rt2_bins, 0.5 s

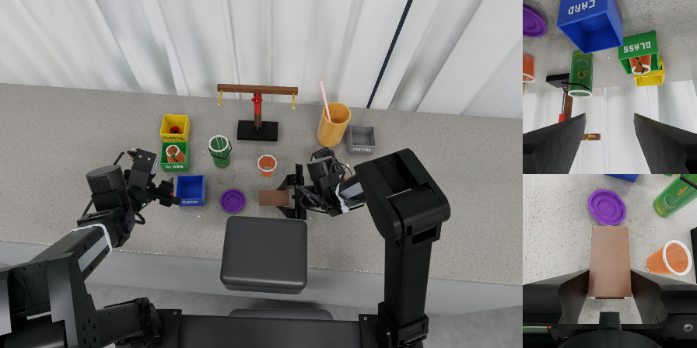R 338 -29 67, 25 62 -74, 94 2 33, 42. L 336 265 184, 74 -22 -64, 29 96 0, 47. Camera -17 17 920, 45 1 -89, 2 -100 0

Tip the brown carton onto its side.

0 126 127 119 146 165 70 160 128 128 128 128 128 128 110
